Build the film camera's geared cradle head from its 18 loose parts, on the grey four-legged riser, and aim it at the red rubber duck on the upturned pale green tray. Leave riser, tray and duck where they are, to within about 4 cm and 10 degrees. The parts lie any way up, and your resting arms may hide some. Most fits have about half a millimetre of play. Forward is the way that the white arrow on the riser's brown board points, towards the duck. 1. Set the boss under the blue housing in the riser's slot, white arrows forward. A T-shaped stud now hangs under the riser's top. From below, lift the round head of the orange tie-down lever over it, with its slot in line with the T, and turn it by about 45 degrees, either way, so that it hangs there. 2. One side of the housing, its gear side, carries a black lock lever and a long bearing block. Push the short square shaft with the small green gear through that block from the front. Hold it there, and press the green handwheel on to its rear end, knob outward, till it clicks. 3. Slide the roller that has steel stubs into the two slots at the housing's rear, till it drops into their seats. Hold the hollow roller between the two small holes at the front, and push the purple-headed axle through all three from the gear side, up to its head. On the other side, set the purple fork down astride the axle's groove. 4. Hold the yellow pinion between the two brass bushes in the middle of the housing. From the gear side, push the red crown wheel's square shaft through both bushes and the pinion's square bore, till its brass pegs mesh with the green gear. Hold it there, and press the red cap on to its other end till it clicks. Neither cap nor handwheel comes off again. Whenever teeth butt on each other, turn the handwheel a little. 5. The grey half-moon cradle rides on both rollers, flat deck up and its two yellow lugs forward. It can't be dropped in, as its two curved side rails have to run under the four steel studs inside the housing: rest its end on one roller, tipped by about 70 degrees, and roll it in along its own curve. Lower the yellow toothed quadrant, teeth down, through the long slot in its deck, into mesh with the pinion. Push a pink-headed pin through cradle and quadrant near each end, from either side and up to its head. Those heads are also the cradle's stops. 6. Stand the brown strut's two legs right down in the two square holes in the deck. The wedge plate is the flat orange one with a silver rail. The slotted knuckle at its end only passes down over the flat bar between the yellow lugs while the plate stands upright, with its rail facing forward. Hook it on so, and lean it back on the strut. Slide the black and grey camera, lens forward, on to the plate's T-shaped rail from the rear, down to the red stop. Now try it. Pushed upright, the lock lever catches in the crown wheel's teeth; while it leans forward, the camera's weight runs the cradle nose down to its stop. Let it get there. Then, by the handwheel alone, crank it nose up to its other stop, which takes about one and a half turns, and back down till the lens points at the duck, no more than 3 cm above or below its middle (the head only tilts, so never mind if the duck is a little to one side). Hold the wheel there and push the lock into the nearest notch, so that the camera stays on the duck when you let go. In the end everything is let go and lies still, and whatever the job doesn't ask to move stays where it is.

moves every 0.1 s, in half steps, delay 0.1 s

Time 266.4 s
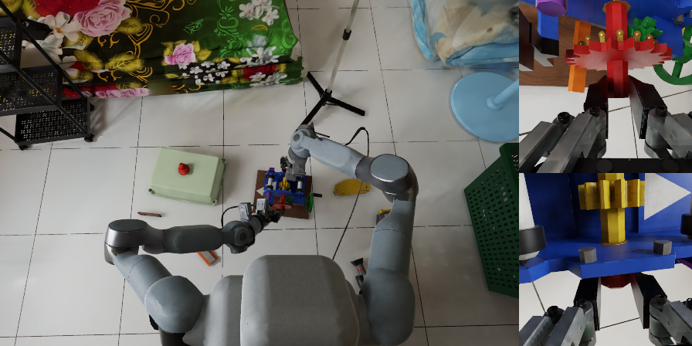C571 R530844372488599500401488510026e594716321 L526842330556570544580441491017e406747282

R496498504 L499502492
R496498504 L498502494
R496498504 L498502494
R496498504 L498502494
R496498504 L499502492
R496498504 L499502492
R496498504 L498502494
R496498504 L498502494
R496498504 L498502494
R498498502 L500502496
R500500500 L500500498
R500500500500500500514 L500500498500500500514
R500500500500500500514 L500500498500500500514
R500500500500500500511 L500500498500500500511
hold
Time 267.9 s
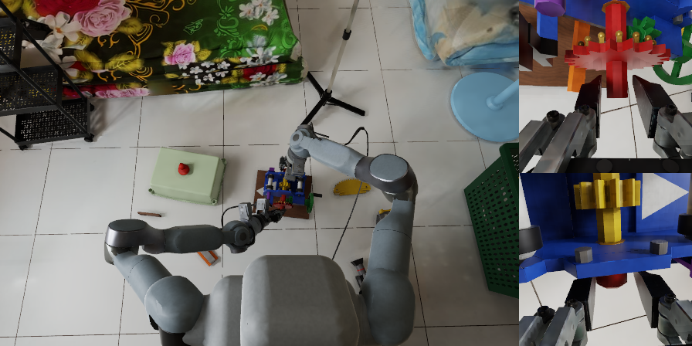C571 R530844372488599501401488510037e593716321 L527842330556570544580441491029e406747282

hold
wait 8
R502496500 L498498500
R502492500 L496496498
R502482500 L492490493
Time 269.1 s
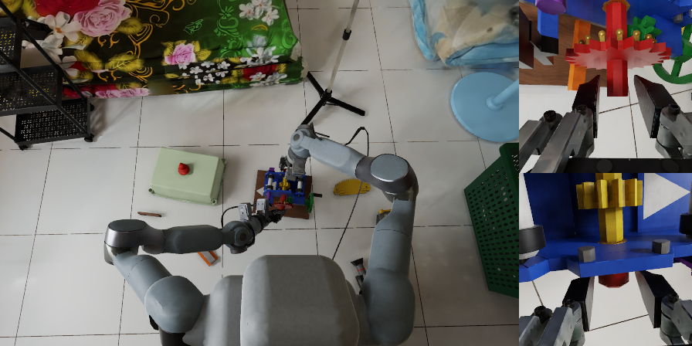C571 R530843372488599500401488510037e594716321 L526842330556570544580441492029e406747282

R500476498 L489486491
R502462500 L485478489
R504454500 L483474489
R514438497500498500540 L483472489
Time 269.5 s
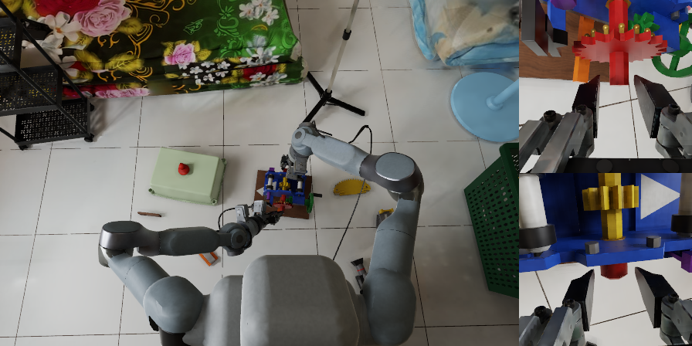C571 R531838372488599500401488510037e597712320 L523839327556571544581441492029e403745280

R521428490500498500540 L483472487
R552444474500498500540 L487474489
R578464458500496498528 L491478491
R601484444500494496516 L496486498
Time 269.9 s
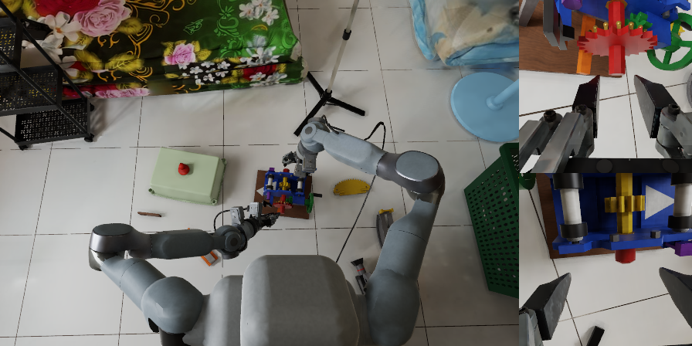C571 R540826369489599500401489509083e607704317 L520834324556570544581441492029e399741278

R601488438498492496507 L498494502
R603494434498494498500 L500498504
R601496438498494498500 L500498504
R603500436498494496500 L502498504
